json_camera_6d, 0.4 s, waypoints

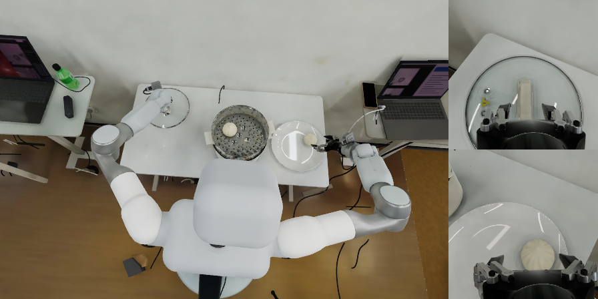R 517 -49 1347, -35 -25 90, 85 -50 19, 90. L -350 -275 1427, -19 -14 97, 94 -33 13, 55. Camera 1359, 1 -35 -94
{"right": {"position": [0.517, -0.049, 1.347], "rotation": [-0.399, -0.830, -0.390, 0.846, -0.497, 0.192], "gripper": 0.090}, "left": {"position": [-0.350, -0.275, 1.427], "rotation": [-0.299, -0.935, -0.192, 0.936, -0.327, 0.133], "gripper": 0.055}}

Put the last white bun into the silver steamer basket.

{"right": {"position": [0.531, -0.041, 1.368], "rotation": [-0.411, -0.826, -0.385, 0.838, -0.509, 0.198], "gripper": 0.090}, "left": {"position": [-0.350, -0.275, 1.427], "rotation": [-0.297, -0.935, -0.193, 0.936, -0.325, 0.132], "gripper": 0.057}}
